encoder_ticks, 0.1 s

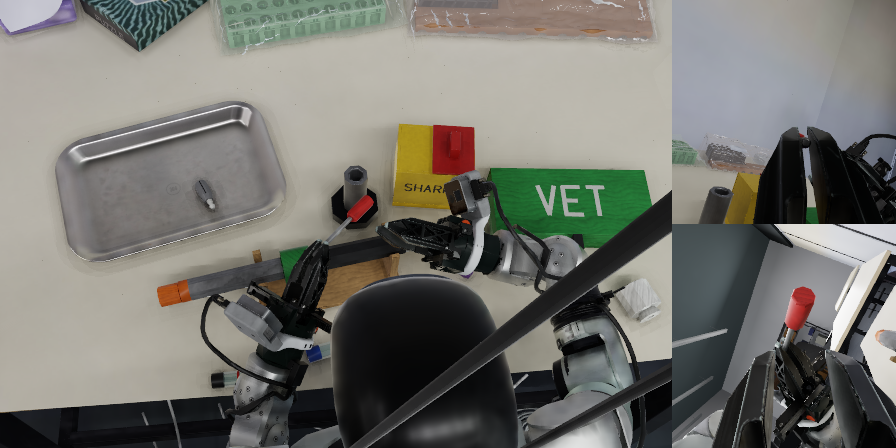R joints -36 -29 6 21 88 65 50, 287 -30 174, 19 92 33, 36 25 -90, 28. L joints 5 17 -21 -23 -37 -23 -20, 258 54 195, 71 -45 54, -66 -68 31, 5. Camera -104 74 908, 48 -5 -87, -11 -99 0
1639,1717,2117,2291,3054,2790,2621,28,2108,2236,1812,1784,1627,1784,1815,5

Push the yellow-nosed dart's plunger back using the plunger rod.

1643,1731,2108,2299,3080,2795,2606,29,2138,2234,1803,1800,1604,1740,1769,0
